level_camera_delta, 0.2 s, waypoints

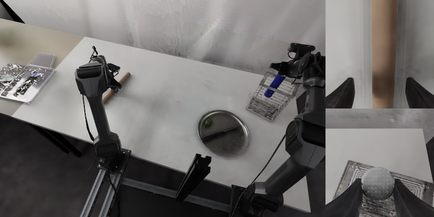R 550 553 566, 27 75 60, 94 -6 -34, 35. L -286 802 668, 5 99 9, 88 0 -48, 57. Camera 833, 1 83 55, 100 -1 0

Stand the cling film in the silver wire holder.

R497535506498500502465 L504511503501501500499
